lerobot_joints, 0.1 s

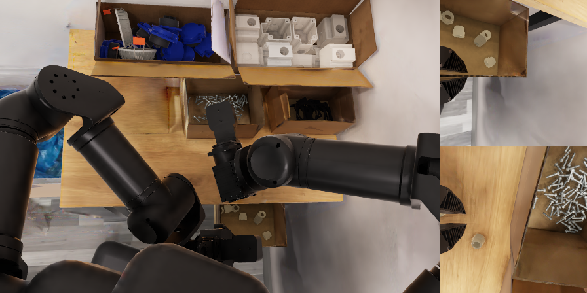R joints 62 -161 -53 -122 -162 23 -72, 352 -97 34, 30 -30 -91, 50 -76 41, 11. L joints 102 162 61 -129 94 19 52, 184 -146 -58, 21 -61 -76, -94 -34 1, 4. Camera 143 50 865, 26 -7 -96, 30 -94 15
{"right_j1.pos": 62.0, "right_j2.pos": -160.6, "right_j3.pos": -53.3, "right_j4.pos": -121.7, "right_j5.pos": -162.1, "right_j6.pos": 23.4, "right_j7.pos": -71.8, "right_grip.pos": 12, "left_j1.pos": 102.4, "left_j2.pos": 162.1, "left_j3.pos": 61.0, "left_j4.pos": -129.1, "left_j5.pos": 93.6, "left_j6.pos": 19.4, "left_j7.pos": 52.0, "left_grip.pos": 4}

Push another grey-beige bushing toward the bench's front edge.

{"right_j1.pos": 63.5, "right_j2.pos": -161.3, "right_j3.pos": -52.4, "right_j4.pos": -121.2, "right_j5.pos": -160.5, "right_j6.pos": 22.2, "right_j7.pos": -71.5, "right_grip.pos": 11, "left_j1.pos": 102.8, "left_j2.pos": 162.0, "left_j3.pos": 61.1, "left_j4.pos": -129.0, "left_j5.pos": 93.4, "left_j6.pos": 19.5, "left_j7.pos": 52.1, "left_grip.pos": 0}
